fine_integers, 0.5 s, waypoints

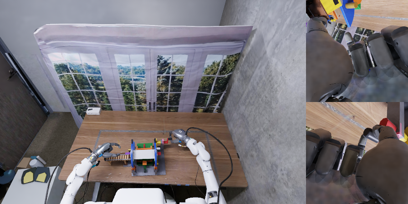R 589 -184 140, 16 27 -95, -98 -4 -18, 15, tips -68 -149 224, -67 -172 225, -35 -148 128, -15 -150 123, 1 -156 117. L 450 220 196, 4 -77 -64, 100 5 0, 43, tips -61 144 221, -60 197 222, -27 155 120, -5 155 118, 13 161 109. Camera -129 -55 1312, 70 1 -71, 1 -100 -1
58878,-18394,14034,-20689,19319,964,1528,-6844,-14934,22377,-6727,-17248,22540,-3458,-14755,12823,-1479,-14975,12261,111,-15595,11735,45025,21997,19555,16527,17318,-7710,4305,-6098,14395,22118,-5990,19653,22164,-2717,15517,11981,-510,15470,11773,1322,16086,10900

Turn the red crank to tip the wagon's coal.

57841,-18242,14038,-20749,19262,993,0,-6843,-14930,22379,-6725,-17244,22539,-3463,-14766,12809,-1480,-14977,12259,111,-15595,11735,45025,21997,19554,16523,17323,-7722,4486,-6075,14465,22108,-5970,19603,22158,-2713,15509,11992,-510,15470,11772,1317,16101,10885
